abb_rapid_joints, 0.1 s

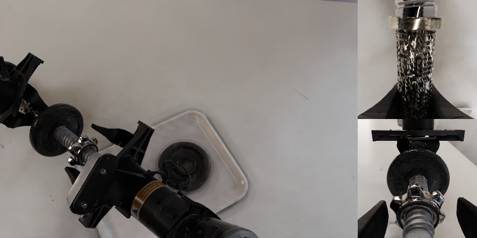R joints 47 117 -58 -1 -40 -24, 313 146 115, 55 79 -29, 82 -43 38, 68. L joints 6 112 -73 -35 53 -29, 396 262 63, 16 -41 -90, 82 -46 35, 23. Camera 92 -18 647, 48 5 -88, 11 -99 0
T_ROB_R: MoveAbsJ [47.4,117.3,-57.7,-0.5,-40.0,-24.3], vmax, fine, tool0;
T_ROB_R: g_MoveTo 68.2;
T_ROB_L: MoveAbsJ [5.9,112.0,-72.7,-34.6,53.2,-29.2], vmax, fine, tool0;
T_ROB_L: g_MoveTo 22.7;

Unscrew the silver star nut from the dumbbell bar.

T_ROB_R: MoveAbsJ [46.8,117.7,-57.4,-3.7,-41.3,14.2], vmax, fine, tool0;
T_ROB_R: g_MoveTo 68.0;
T_ROB_L: g_MoveTo 0.0;
